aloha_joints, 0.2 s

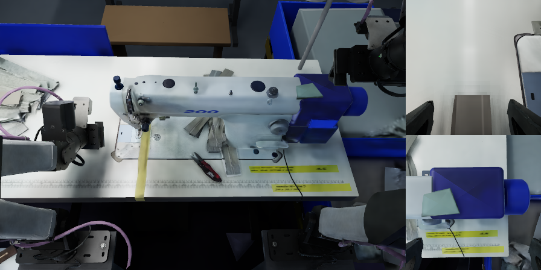R joints -14 75 91 -79 -5 -12, 276 -337 318, 47 -2 -88, -1 -100 2, 90. L joints -1 79 18 17 0 0, 312 283 53, 71 0 -70, 0 -100 0, 62. Camera -134 -1 758, 52 -4 -85, -2 -100 4
[-0.009, 1.378, 0.307, 0.293, -0.005, -0.002, 0.69, -0.241, 1.310, 1.596, -1.379, -0.089, -0.210, 1.00]

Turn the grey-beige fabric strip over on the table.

[-0.004, 1.485, 0.359, 0.304, 0.000, -0.001, 0.63, -0.241, 1.310, 1.596, -1.379, -0.089, -0.210, 1.00]
